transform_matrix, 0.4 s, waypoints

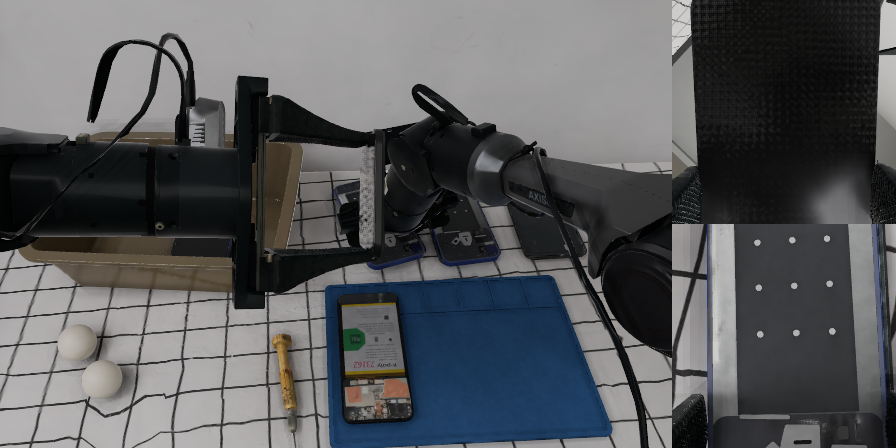R 509 -36 24, 40 12 -91, 28 -96 -1, 74. L 292 11 291, 15 -97 -21, 71 -4 70, 69. Camera 17 20 554, 69 1 -72, -1 -100 -2
right matrix: 0.873 0.284 0.395 0.509 0.256 -0.959 0.123 -0.036 0.414 -0.006 -0.910 0.024; gripper: 0.074
left matrix: 0.686 0.712 0.152 0.292 0.258 -0.042 -0.965 0.011 -0.680 0.701 -0.213 0.291; gripper: 0.069

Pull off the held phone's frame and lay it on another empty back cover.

right matrix: 0.862 0.292 0.415 0.513 0.264 -0.956 0.124 -0.039 0.433 0.003 -0.901 0.027; gripper: 0.033
left matrix: 0.686 0.711 0.152 0.292 0.259 -0.044 -0.965 0.011 -0.680 0.702 -0.215 0.291; gripper: 0.029
